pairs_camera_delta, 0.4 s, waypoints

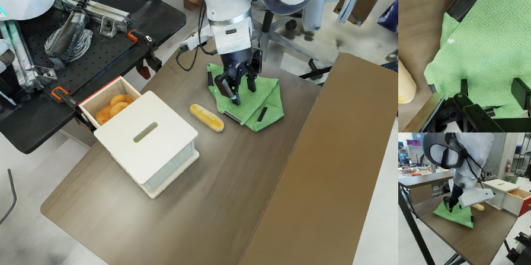R 116 -97 656, 27 67 69, 72 -61 32, 57. Camera 558, 0 -45 -89

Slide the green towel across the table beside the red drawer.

position x=+16 y=+53 z=-7 rotation rx=-2.6 ry=+4.7 rz=+1.4 grip=-1
